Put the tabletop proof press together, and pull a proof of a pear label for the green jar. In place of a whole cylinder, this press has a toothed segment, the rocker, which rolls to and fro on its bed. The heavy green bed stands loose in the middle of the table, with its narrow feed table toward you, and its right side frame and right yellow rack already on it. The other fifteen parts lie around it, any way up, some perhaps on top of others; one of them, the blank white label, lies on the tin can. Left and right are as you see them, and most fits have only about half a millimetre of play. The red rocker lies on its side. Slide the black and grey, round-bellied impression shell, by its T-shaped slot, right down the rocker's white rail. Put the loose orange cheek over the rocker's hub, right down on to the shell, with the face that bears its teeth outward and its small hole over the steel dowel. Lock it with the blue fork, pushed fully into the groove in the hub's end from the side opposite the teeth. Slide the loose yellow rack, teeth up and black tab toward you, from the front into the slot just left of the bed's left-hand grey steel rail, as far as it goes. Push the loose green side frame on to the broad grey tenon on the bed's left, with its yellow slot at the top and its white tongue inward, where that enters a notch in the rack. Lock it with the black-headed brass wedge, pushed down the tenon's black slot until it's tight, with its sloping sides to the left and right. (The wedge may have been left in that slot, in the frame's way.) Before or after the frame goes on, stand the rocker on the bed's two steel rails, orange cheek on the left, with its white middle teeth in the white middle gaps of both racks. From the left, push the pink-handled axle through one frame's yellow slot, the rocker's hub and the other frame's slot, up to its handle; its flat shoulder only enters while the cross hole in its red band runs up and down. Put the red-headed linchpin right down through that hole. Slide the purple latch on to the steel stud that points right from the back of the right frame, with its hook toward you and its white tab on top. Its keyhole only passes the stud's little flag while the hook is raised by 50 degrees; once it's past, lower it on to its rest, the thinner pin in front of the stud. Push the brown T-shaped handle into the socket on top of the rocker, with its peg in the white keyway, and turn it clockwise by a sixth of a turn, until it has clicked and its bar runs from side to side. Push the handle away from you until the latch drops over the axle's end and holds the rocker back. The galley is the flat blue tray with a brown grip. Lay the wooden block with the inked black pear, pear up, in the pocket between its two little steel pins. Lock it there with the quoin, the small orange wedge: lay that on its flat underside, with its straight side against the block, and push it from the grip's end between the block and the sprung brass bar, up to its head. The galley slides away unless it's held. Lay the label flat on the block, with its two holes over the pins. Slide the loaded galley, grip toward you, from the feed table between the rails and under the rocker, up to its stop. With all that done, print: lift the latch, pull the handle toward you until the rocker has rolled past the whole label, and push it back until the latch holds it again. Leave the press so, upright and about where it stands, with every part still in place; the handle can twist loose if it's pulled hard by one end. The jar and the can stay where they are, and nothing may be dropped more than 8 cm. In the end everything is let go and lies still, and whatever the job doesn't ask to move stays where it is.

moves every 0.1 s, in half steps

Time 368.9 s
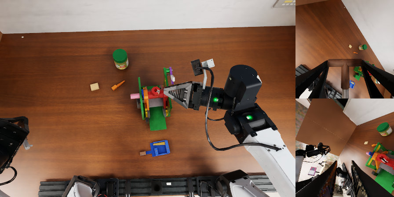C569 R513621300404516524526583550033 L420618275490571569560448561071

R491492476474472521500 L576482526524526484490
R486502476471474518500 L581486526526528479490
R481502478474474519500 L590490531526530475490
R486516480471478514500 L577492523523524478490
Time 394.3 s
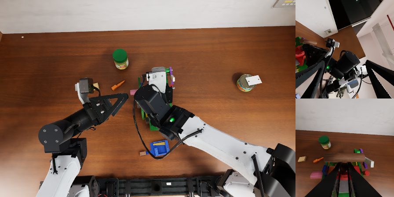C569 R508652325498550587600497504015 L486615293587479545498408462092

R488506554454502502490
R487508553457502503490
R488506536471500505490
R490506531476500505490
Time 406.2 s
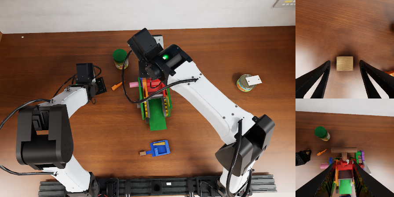C569 R507645335499584555600498504038 L440696339486586549596499529065

L500504496500500500460
L500502496500500500460
L501502497500500500460
L501500497500500500466
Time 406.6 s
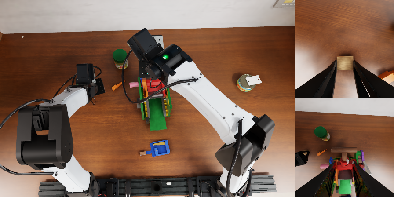C569 R507645335499584555600498504038 L440697339486586549596499529035

L501500497500500500466
L501500497500500500466
hold
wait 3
R503490496501498502509 L502494499
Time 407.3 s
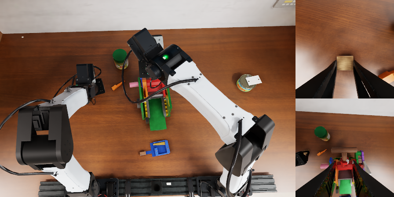C569 R507646335499584555600498504040 L440697339486586549596499529035

R505478491504494505509 L500488500
R513448481509486509505 L501468502503500501490
R521412470516480515500 L502446504504500500490
R528366460526472523500 L509418505509502496490
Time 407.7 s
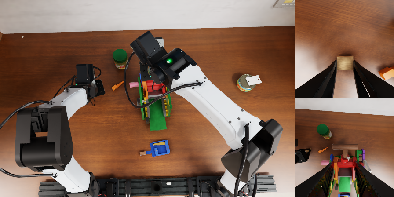C569 R507643332493583556599502510047 L440696336486588546596500529035

R534346455533466527500 L517390512514502491490
R539368451533462527500 L535378514516504482490
R532398447529460524500 L552376517518506472490
R529440444525458519500 L569384516517508461490
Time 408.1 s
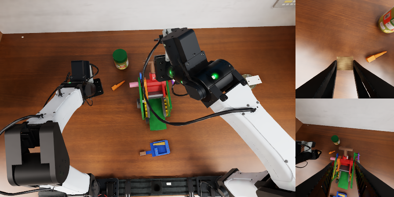C569 R514624326471569567595514526047 L444685331494590544596493527035

R525462446525458519500 L581396508515510453490
R516476455518466514500 L568414512515508462490
R515478453519466513500 L572416508514508460490
R514478451524464518500 L580414502511510457490
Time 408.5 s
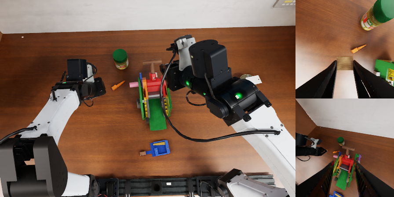C569 R518623321456558568589519542047 L453678327512589543594475525035

R517480457520470515500 L571418506511508462490
R515474453521468517500 L578414505512510459490
R514476451524466518500 L582410501511510457490
R514480454520470515500 L573414501511510462490
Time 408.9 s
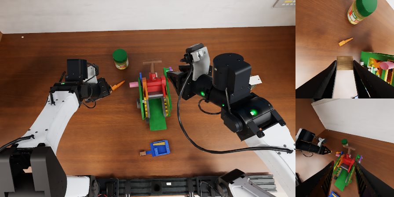C569 R522623316443547567581522554047 L462672324530586541588459522035

R511478448521466517500 L577410499512510459490
R515476447525464519500 L581410493510510455490
R512480450520468515500 L573418494509510463490
R507482446523466516500 L576418488507512459490
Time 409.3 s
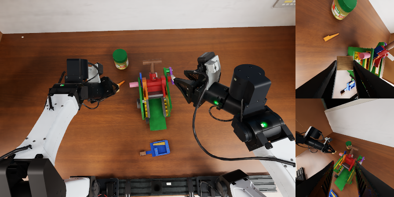C569 R525622311431535563572524565047 L472665321546579541580444519035

R509484445526462518500 L581420479503512454490
R511490448520468515500 L571426482504510461490
R508500443520466515500 L577426475503512459490
R510508442526464518500 L581430470501512455490
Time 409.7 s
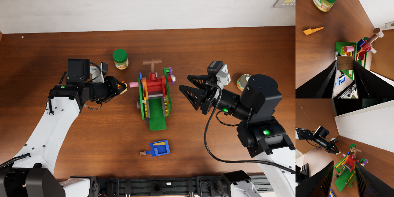C569 R529623307421522558562522576047 L481657318561569538570430515035

R508510447520468515500 L571438473499512461490
R507522446516468515500 L573436468497512457490
R507528446520468515500 L579432465498514454490
R507526450514472511500 L568438466497512461490
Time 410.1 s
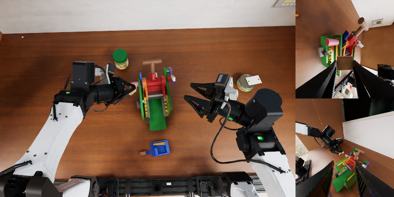C569 R531628302414509550550517585047 L490651315575557535556418513035

R499526456505474511500 L570436460494514459490
R495520462510476511500 L574432460495514456490
R497522470502482510500 L564440463493512461490
R491522480494486507500 L566440458490514460490
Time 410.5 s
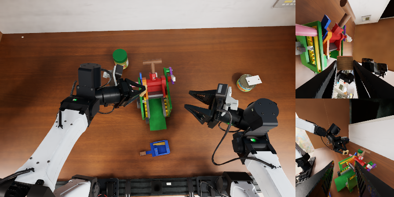C569 R531632298409502541541513590047 L500645311585542531541409510035

R483512488496490506500 L570438456489514459490
R486506493498492505500 L558446459488514466490
R482506495497494504500 L553450457485512467490
R483502497 L547450464487512468490
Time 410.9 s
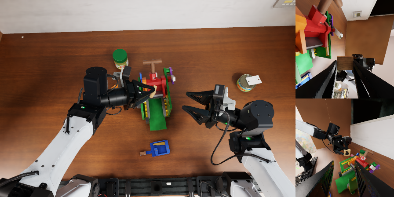C569 R529633298407500538537514592047 L508639307593526527525404509035

R484498499 L546452463486512471490
R489496501 L534462469485510478490
R495494503 L531466472487508482490
R499492503 L528466476492508484490
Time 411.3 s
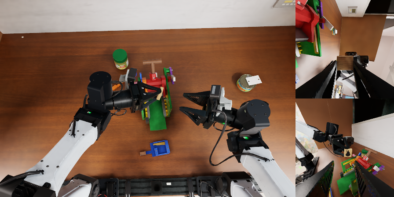C569 R527634297407500536535515592047 L513635304596517523515402512035

R499492503 L526468476495508485490
R499492503 L524470480494508487490
R499492503 L522474481494508487490
R498492501 L517476485496506491490
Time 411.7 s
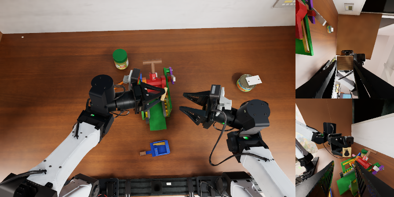C569 R527634297407500536536515592047 L515632302597511522509401513035

R500492500 L517482485494506492490
R500492500 L520480486496508491490
R500494500 L518480487498506492490
R500494500 L515488490496506495490
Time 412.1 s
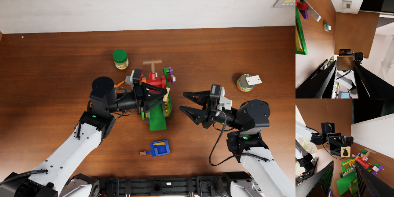C569 R527634298407500537537515592047 L517630301598508520505401513035

R500496500 L512494492496504497490
L509492496
L509492496
L509492496
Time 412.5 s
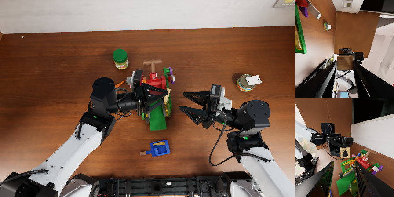C569 R527634298407500537537515592047 L517630301598508520505401514035

L507492497
L504492500
L503494501
L503492501
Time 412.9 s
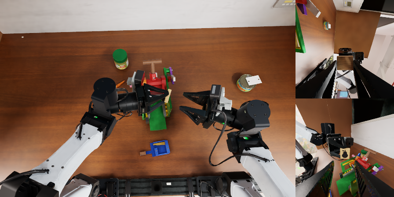C569 R527634298407500537537515592047 L518630300598508519505401515035

L501492502
L501492502
L501492502
L501492502
L501492502
L501492502
L501494502
L501496502
hold
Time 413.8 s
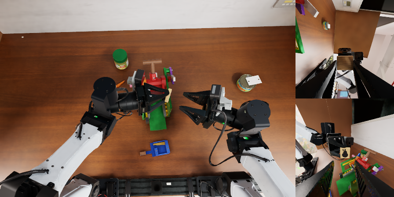C569 R527633298407499537537514592047 L518630300598507519504401514035

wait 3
R485500505
R472500511
R476502516
R481504520
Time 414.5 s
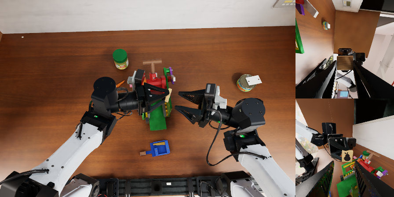C569 R523633298406499535534514593047 L518630300598507519504401514035

R483504519
R482504517
R484504518498504501500
R488504517
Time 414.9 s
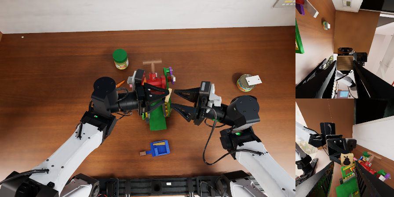C569 R520632300406499535534513593047 L518630300598507519504401514035

R487506515
R486506513
R486506513
R493506512
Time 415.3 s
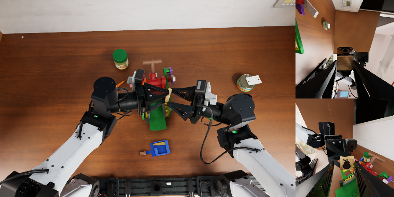C569 R517633301406499535534514593047 L518630300598507519504401514035

R498504510
R500504509
R501504506
R501506506
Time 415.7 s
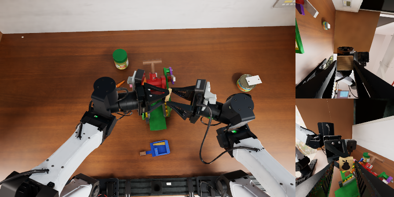C569 R517632301406499535535514593047 L518630300598507519504401514035

R501506506
R500506504
R499504503
hold
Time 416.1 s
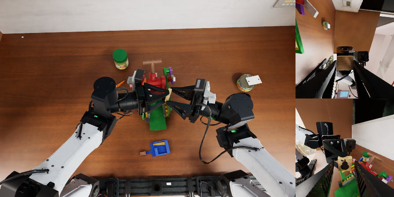C569 R517633302407499536536514592047 L518630300598507519504401514035

hold
hold
hold
R500500500500500500460
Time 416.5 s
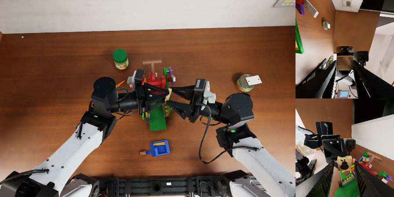C569 R517633302407499536536515592038 L518630300598507519504401514035

R500500500500500500460
R500500500500500500471
R500500500500500500471
R500500500500500500471
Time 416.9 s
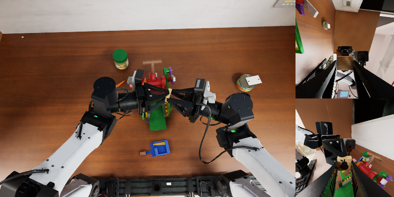C569 R517633302407499537536515592029 L518630300598507519504401514035

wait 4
L500500500500500500522
L500500500500500500522
L500500500500500500519
hold
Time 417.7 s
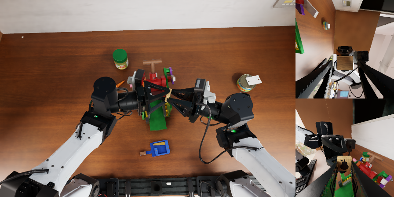C569 R517633302407499536536515592029 L518630300598507519504401514056

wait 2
L496498497
L492496497498500501500
L481492493495500503500
L473488490495502503500
L461480488496500502500
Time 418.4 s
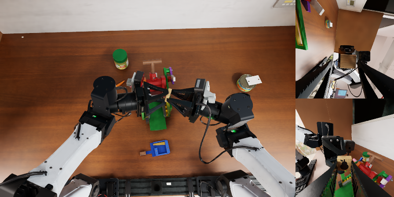C569 R517633302407499536536515592029 L516631300598510517507402520056

L455474488498500501500
L462478489
L469480490502502499500
L471486490
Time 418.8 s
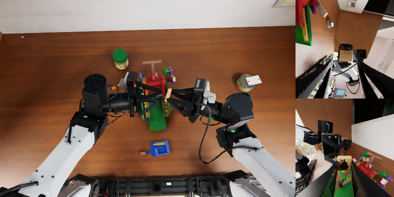C569 R517633302407499536536515592029 L511630299598512517508403523056

L471486490500502500500
L473484489
L478484491
L478484491502500499500
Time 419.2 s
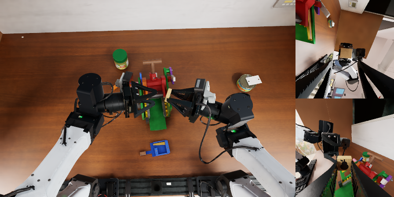C569 R517633302407499536536515592029 L508629299598512517508404525056

L478486491
L481486492
L486486493
L488488494
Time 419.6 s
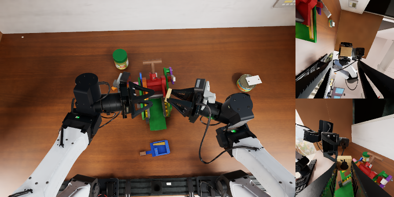C569 R517633302407499536536515592029 L506629298598513516508404525056

L491488495
L491488495
L494490496
L496494497
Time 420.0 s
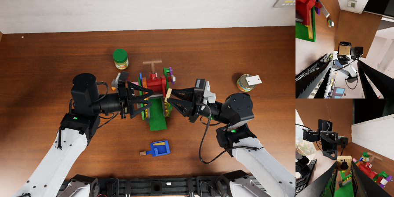C569 R517633302407499536536515592029 L505627298598512517508403524056

hold
hold
hold
R500504496500498496490
R499508494499498494490
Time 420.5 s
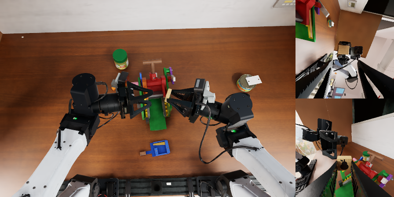C569 R517634302407501536536517592029 L505627297598512517508403524056

R498514486502494486490
R499514478508490479490
R497516470513486472490
R495518465520482468490
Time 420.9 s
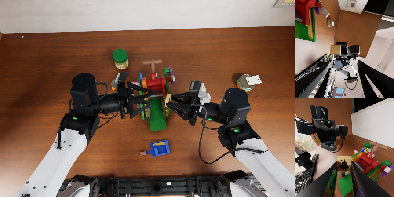C569 R517641299407516534537521591029 L505627297598512517508403524056

R493520461525478464490
R492524460527476463490
R492526464530476459490
R494530468529476458490
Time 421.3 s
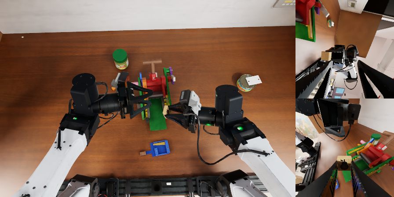C569 R516649292410536522529515594029 L505627297598512517508403524056

R494532469528476456490
R496538473525476455490
R499546474521478455490
R500552476516480455490
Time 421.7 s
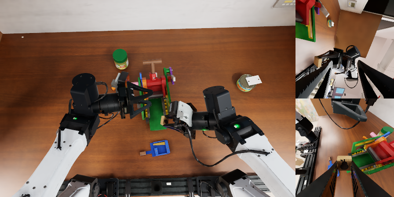C569 R515655285419556514520504598029 L505627297598512517508403524056

R501552473514480454490
R502552472511480453490
R503552474511482453490
R503554474509482454490
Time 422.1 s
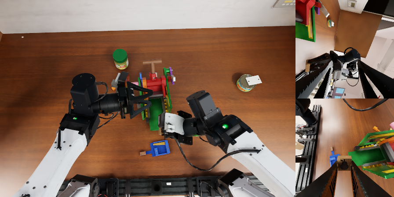C569 R514664279434575507508498600029 L505627297598512517508403524056

R505554473508484452490
R507554472506484453490
R508552474506484453490
R508552474505486454490
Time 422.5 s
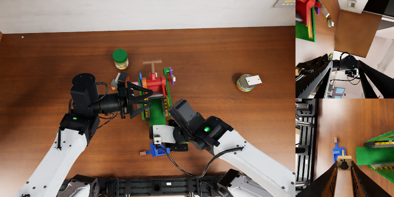C569 R514673273455589502496496600029 L505627297598512517508403524056

R506552475505486454490
R508552474505486454490
R509534487502494468490
R509530491504498476490
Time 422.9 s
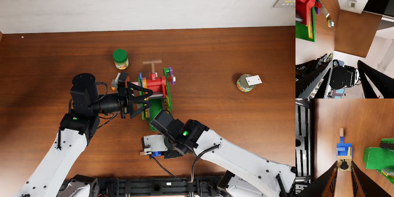C569 R514680269475597500487497599029 L505627297598512517508403524056

R506528493502498481490
R503534488500496480490
R504522494500500487490
R503518496501500493490
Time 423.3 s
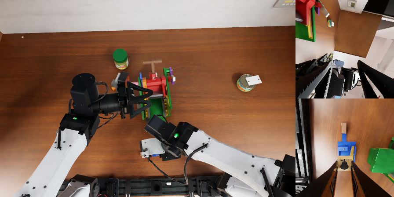C569 R514685267484599500484498599029 L505627297598512517508403524056

R500516500
R500520496500500496490
R506524490497500493490
R508524489497500493490
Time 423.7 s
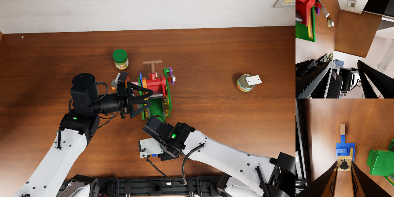C569 R513686268484599501484497599029 L505627297598512517508403524056

R509524491
R508526489
R512524488
R517522485495500494490
